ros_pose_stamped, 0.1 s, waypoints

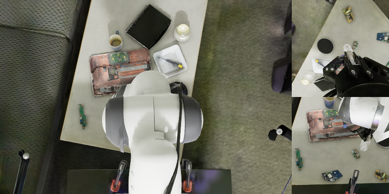R 452 -6 103, 0 0 -100, -43 90 0, 28. Camera 265 20 1470, 15 0 -99, 0 -100 0
pose: {position: {x: 0.4525, y: -0.0062, z: 0.1032}, orientation: {x: 0.220, y: -0.976, z: 0.002, w: 0.002}}
gripper: {position: 0.0280}

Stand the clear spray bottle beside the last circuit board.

pose: {position: {x: 0.4428, y: -0.0161, z: 0.1223}, orientation: {x: 0.225, y: -0.974, z: 0.002, w: 0.003}}
gripper: {position: 0.0002}
